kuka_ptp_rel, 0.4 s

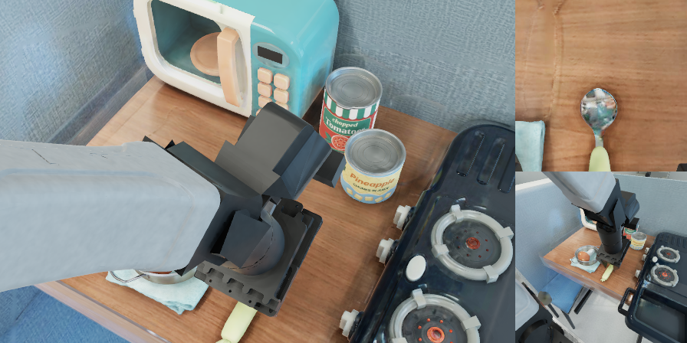R joints -11 87 41 -19 -4 -10, 277 -47 20, 42 0 -91, 0 -100 0, 34. Camera 44 -185 588, 52 29 -80, 49 -87 0

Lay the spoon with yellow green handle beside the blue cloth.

PTP_REL {A1 0.25, A2 -2.21, A3 3.08, A4 -10.25, A5 0.75, A6 0.44}
GRIP(33.9)
